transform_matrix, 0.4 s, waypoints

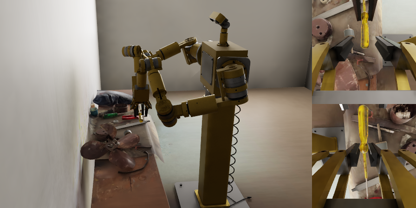R 421 -43 165, -1 24 -97, 100 -1 -1, 19. L 422 36 187, 0 -46 -89, -100 0 0, 50. Camera 522 1772 886, -10 -93 -34, -99 11 0
right matrix: 0.013 1.000 -0.008 0.421 0.971 -0.011 0.239 -0.043 0.239 -0.011 -0.971 0.165; gripper: 0.019
left matrix: 0.002 -1.000 0.004 0.422 -0.886 -0.004 -0.464 0.036 0.464 -0.002 -0.886 0.187; gripper: 0.050

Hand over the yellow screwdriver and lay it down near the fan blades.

right matrix: 0.022 1.000 -0.004 0.421 0.971 -0.020 0.237 -0.043 0.237 -0.009 -0.971 0.165; gripper: 0.000
left matrix: 0.003 -1.000 0.000 0.420 -0.883 -0.003 -0.469 0.023 0.469 0.001 -0.883 0.162; gripper: 0.051
